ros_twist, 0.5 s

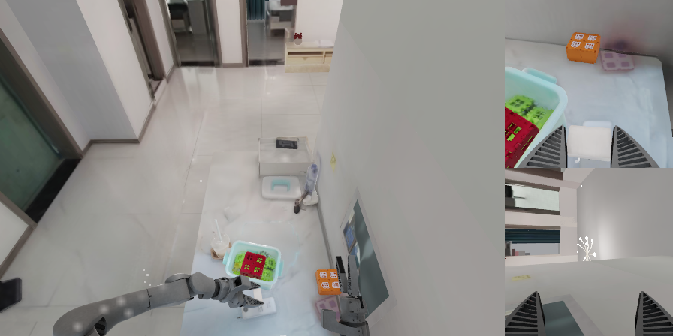R 320 -255 467, 91 -2 41, -41 1 91, 119. L 323 29 142, 13 -66 -74, -98 -18 -1, 59. Camera -51 38 1292, 70 0 -72, -3 -100 -2

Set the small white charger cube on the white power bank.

right_twist: {linear: {x: 0.000, y: 0.000, z: 0.000}, angular: {x: 0.00, y: 0.00, z: 0.00}}
right_gripper: {position: 0.119}
left_twist: {linear: {x: -0.013, y: -0.001, z: -0.104}, angular: {x: 0.00, y: 0.00, z: -0.23}}
left_gripper: {position: 0.054}
